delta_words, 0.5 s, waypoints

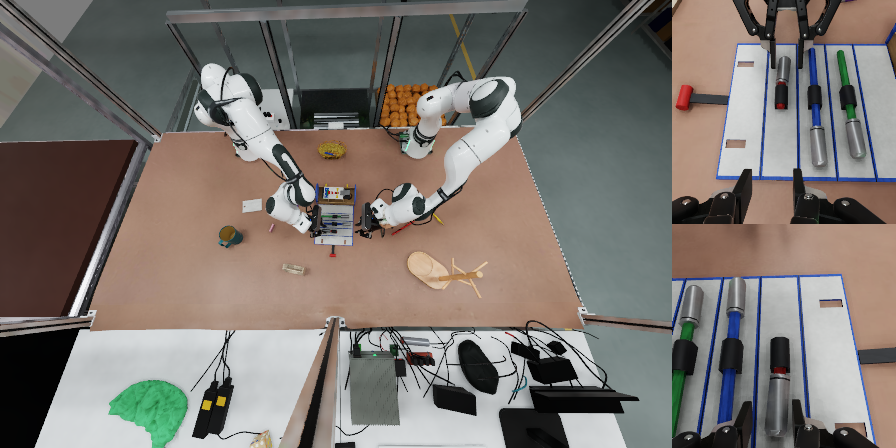R -88 1016 331, 57 82 -2, -6 1 -100, 34. L 88 949 312, -57 82 3, 5 0 100, 34. Camera 1039, -2 94 33, 100 2 0

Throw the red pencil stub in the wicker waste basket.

R right 3 down 3 near 4 tipaway 0 open 1 L down 1 away 1 tipleft 1 close 1
